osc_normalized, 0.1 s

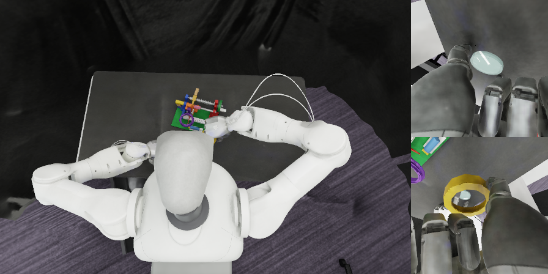R 317 -79 184, 11 19 -97, -3 -98 -20, 72, tips -49 -59 201, -46 -144 198, -17 -77 100, 3 -78 93, 23 -84 83. L 253 122 12, -18 -21 -96, 76 -65 -1, 72, tips -54 56 201, -53 140 201, -20 75 101, 1 77 96, 18 80 85. Camera -9 -42 1240, 30 -2 -95, -2 -100 1

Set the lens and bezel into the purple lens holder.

[0.000, 0.000, 0.000, 0.000, 0.000, 0.000, 0.42, 0.000, 0.000, 0.000, 0.000, 0.000, 0.000, 0.000, 0.000, 0.000, 0.000, 0.000, 0.000, 0.000, 0.000, 0.000, 0.000, 0.001, -0.003, 0.000, 0.000, 0.000, -0.54, 0.000, 0.000, 0.000, 0.000, 0.000, 0.000, 0.000, 0.000, 0.000, 0.000, 0.000, 0.000, 0.000, 0.000, 0.000]
